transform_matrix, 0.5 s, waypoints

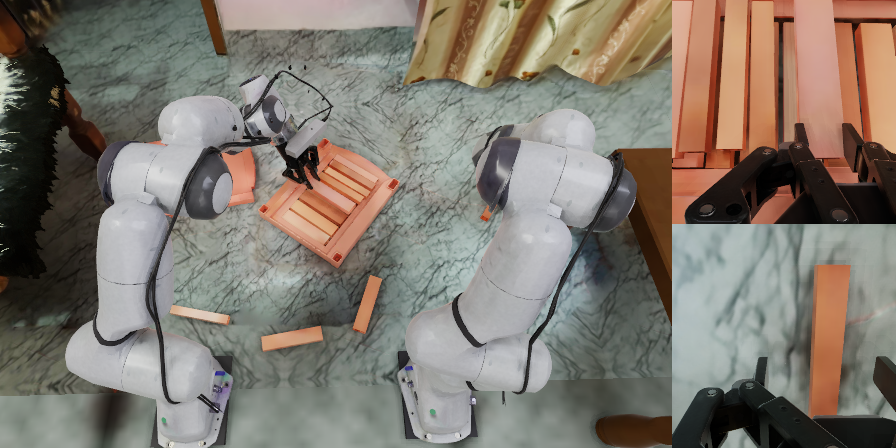R 499 -565 33, -2 -1 -100, 59 81 -2, 80. L 551 3 66, -35 -44 -83, -79 61 2, 32. Camera -129 -30 1114, 46 -3 -89, -3 -100 2
right matrix: -0.809 0.588 -0.017 0.499 0.588 0.809 -0.011 -0.565 0.008 -0.019 -1.000 0.033; gripper: 0.080
left matrix: -0.499 -0.791 -0.354 0.551 -0.660 0.612 -0.437 0.003 0.562 0.015 -0.827 0.066; gripper: 0.032

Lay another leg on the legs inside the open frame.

right matrix: -0.806 0.592 -0.001 0.507 0.592 0.806 0.002 -0.564 0.002 0.000 -1.000 0.024
left matrix: -0.493 -0.796 -0.352 0.556 -0.650 0.605 -0.460 -0.010 0.579 0.002 -0.816 0.060; gripper: 0.000
